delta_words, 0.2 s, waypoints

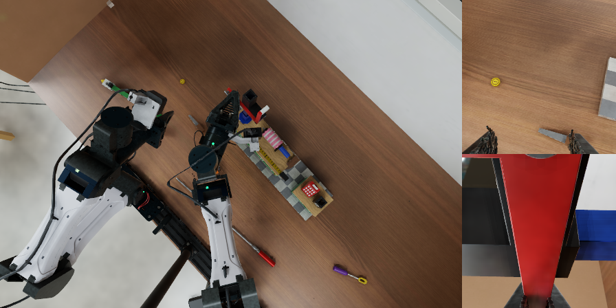R 3 645 205, 36 1 93, 0 100 -1, 10. L -175 683 183, 41 62 67, 85 0 -52, 39. Camera 911, -1 99 11, 100 1 0

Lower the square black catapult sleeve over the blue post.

R left 2 down 22 away 2 tipnear 1 ccw 1 close 3 L right 0 tipaway 0 open 1
